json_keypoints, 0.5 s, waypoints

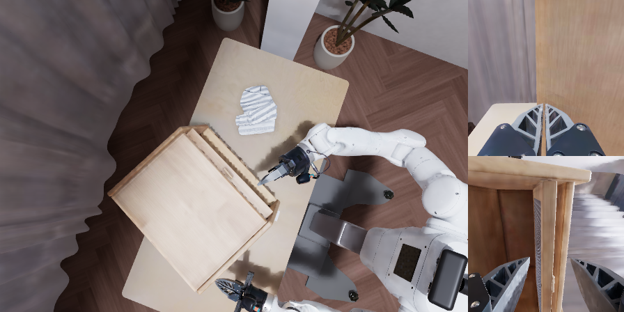R 497 -68 325, 56 82 10, -5 -8 100, 50. L 501 293 239, 98 -1 -20, -1 -100 0, 0. Camera 572 -17 1249, 4 -10 -99, -93 -37 0
{"right": {"points": [429.5, -166.3, 313.8, 498.7, -64.8, 290.4, 494.9, -70.3, 360.2]}, "left": {"points": [383.7, 293.8, 263.3, 501.2, 283.0, 239.3, 501.3, 303.0, 239.3]}}

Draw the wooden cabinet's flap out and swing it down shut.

{"right": {"points": [442.6, -149.2, 313.1, 511.3, -47.6, 289.7, 508.1, -53.0, 358.3]}, "left": {"points": [384.4, 293.8, 262.8, 501.8, 282.9, 238.4, 501.9, 302.9, 238.4]}}
